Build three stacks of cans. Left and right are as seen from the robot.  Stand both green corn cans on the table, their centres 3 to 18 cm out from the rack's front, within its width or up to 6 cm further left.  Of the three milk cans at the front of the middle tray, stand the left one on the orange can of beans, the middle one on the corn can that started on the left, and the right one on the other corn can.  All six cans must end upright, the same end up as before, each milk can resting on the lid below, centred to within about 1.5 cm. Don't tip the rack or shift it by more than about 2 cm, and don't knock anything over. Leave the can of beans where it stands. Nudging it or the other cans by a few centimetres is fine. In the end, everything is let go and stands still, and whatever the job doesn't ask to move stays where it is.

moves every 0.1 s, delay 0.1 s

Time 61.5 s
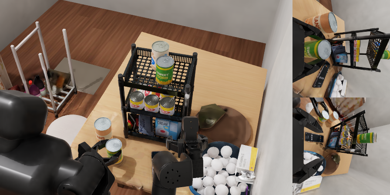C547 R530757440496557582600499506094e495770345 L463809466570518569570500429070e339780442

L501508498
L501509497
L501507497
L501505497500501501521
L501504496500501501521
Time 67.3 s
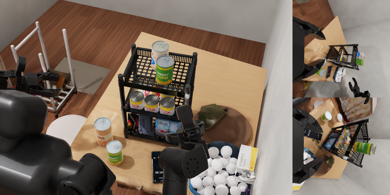C547 R527754452486558580595484528094e505756339 L404757508589535528530500405076e278721445

R488483525506492499500e517471496
R486480526508493501500e516470497
R486477526508495504500e515470498
R487474526508497505500e515470501
R489471526509498506500e513471503
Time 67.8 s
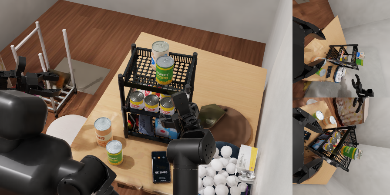C547 R519743466474546585591482537094e513742338 L404757508589535528530500405076e278721445

R491470525509500508500e512472504
R495469524509502509500e511474506
R498470523508503509500e509476507
R501472521506504510500e508478508
R503476519505505509500e507480508
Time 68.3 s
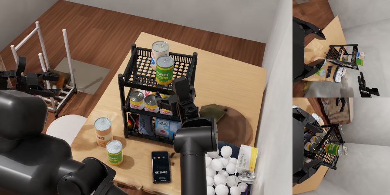C547 R515726478470528591594490533094e519728341 L404757508589535528530500405076e278721445

R505480517505505508500e505483507
R505484513504504507500e504487506
R505489510502503505500e503491505
R503493506501502503500e502494503
R501497502e501498501
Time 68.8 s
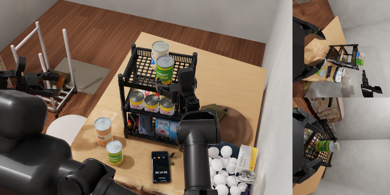C547 R517718485474518595596500527094e521721344 L404757508589535528530500405076e278721445

hold
hold
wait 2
R499502505500500500492
R498504510500500500492
R497507513500500500493
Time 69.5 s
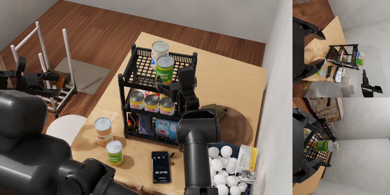C547 R517717487474517595596500526092e521720345 L404757508589535528530500405076e278721445

R498508512
R498508512
R498507512
R497507512
R498508512
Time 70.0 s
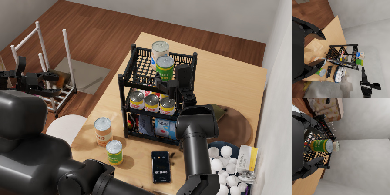C547 R515720493474517595596500526086e523715349 L404757508589535528530500405076e278721445

R498507513
R498507513
R497506513
R498506512
R498505512
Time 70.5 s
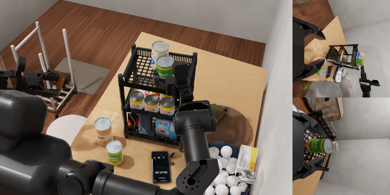C547 R514722499474517595596500526086e524708355 L404757508589535528530500405076e278721445

R498505513
R497504513
R497504513
R498504512
R498504511
